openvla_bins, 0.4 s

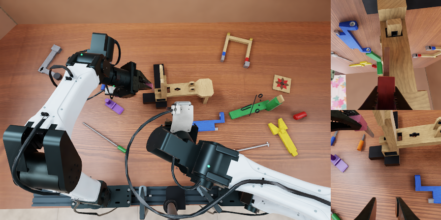R 16 37 612, -21 -43 88, 97 -1 23, 21. L -58 -80 678, 73 13 67, -1 -98 20, 13. Camera 787, 0 -31 -95

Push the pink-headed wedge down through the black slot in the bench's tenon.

121 128 131 155 132 120 58 134 123 140 114 121 123 1
